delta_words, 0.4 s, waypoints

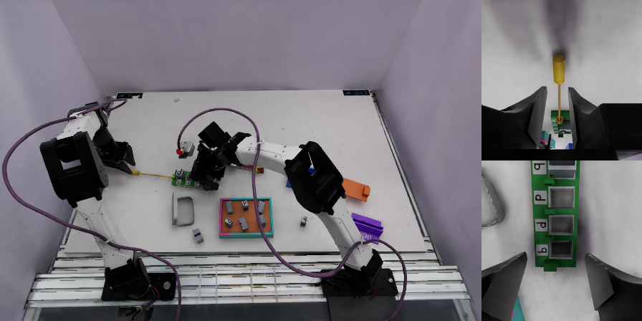R -129 842 505, -59 80 10, 16 0 99, 74. L -402 832 546, -1 100 -1, 17 1 99, 30. Camera 881, -2 83 56, 100 2 0

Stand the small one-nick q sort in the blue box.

R right 33 up 17 near 18 tipnear 2 ccw 2 tipright 8 open 1 L right 1 up 68 away 3 tipaway 1 open 1
